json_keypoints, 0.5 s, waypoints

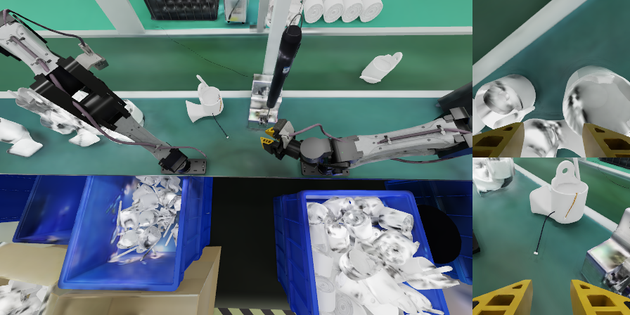R 77 -34 175, 55 78 -30, 82 -57 1, 26. L 264 596 211, 28 -1 -96, -56 -82 -15, 41. Camera -154 53 692, 28 3 -96, 2 -100 -3
{"right": {"points": [11.5, -127.1, 211.9, 58.3, -20.4, 175.0, 96.2, -46.8, 175.7]}, "left": {"points": [230.8, 596.8, 326.8, 247.1, 570.7, 206.8, 281.3, 620.7, 216.2]}}

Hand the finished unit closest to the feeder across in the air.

{"right": {"points": [11.7, -127.3, 211.7, 58.0, -20.4, 174.7, 96.4, -47.1, 175.4]}, "left": {"points": [229.2, 621.4, 311.0, 230.6, 592.7, 190.5, 270.5, 639.7, 195.6]}}
